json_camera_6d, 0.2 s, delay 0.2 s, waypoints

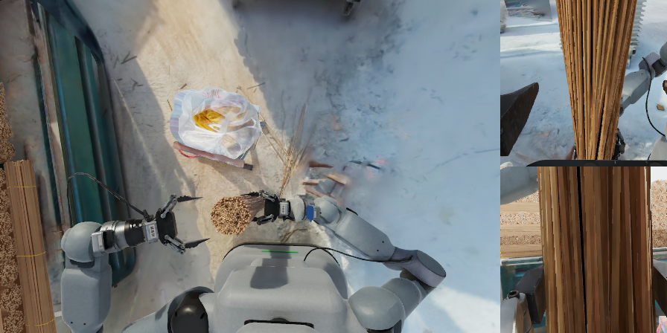R -25 130 880, -97 -10 -22, 8 -99 7, 70. L -110 128 669, 98 -19 4, 19 98 -9, 101. Camera 1412, -11 -7 -99
{"right": {"position": [-0.025, 0.130, 0.880], "rotation": [0.222, -0.048, -0.974, 0.083, -0.994, 0.068], "gripper": 0.070}, "left": {"position": [-0.110, 0.128, 0.669], "rotation": [0.026, -0.100, -0.995, 0.195, 0.976, -0.094], "gripper": 0.101}}

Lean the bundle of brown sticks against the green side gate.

{"right": {"position": [-0.026, 0.128, 0.876], "rotation": [0.224, -0.051, -0.973, 0.084, -0.994, 0.071], "gripper": 0.028}, "left": {"position": [-0.109, 0.129, 0.669], "rotation": [0.027, -0.100, -0.995, 0.192, 0.977, -0.093], "gripper": 0.101}}
